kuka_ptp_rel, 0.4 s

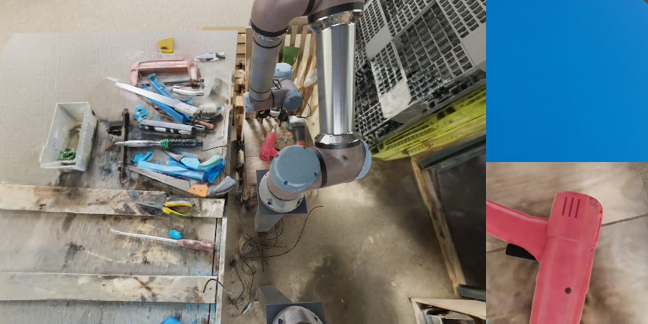R joints -169 -136 -128 -13 95 23, -31 -625 -157, 5 15 -99, 98 -20 2, 88. L joints 140 -99 114 -150 -128 33, 366 592 467, 84 3 -54, -3 100 1, 87. Camera 143 4 760, -2 -42 -91, -100 4 1

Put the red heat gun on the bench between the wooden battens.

R: PTP_REL {A1 -0.56, A2 -2.75, A3 0.17, A4 2.20, A5 0.22, A6 3.55}
